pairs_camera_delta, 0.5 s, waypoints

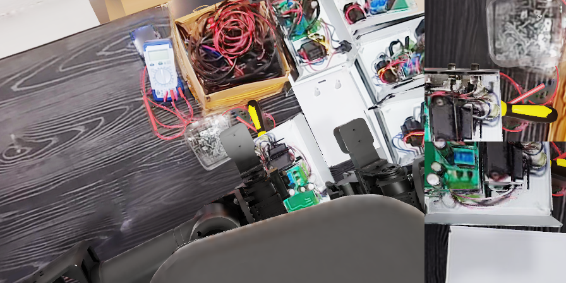R 257 85 818, -11 0 99, 91 -41 10, 32. L 94 82 817, 6 -7 100, 90 -44 -8, 36. Camera 939, 0 -24 -97

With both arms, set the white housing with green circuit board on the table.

R: position x=+4 y=-6 z=+56 rotation rx=-0.6 ry=+0.0 rz=+0.1 grip=-4 | L: position x=+1 y=-2 z=+41 rotation rx=-0.4 ry=-1.0 rz=+0.2 grip=-5
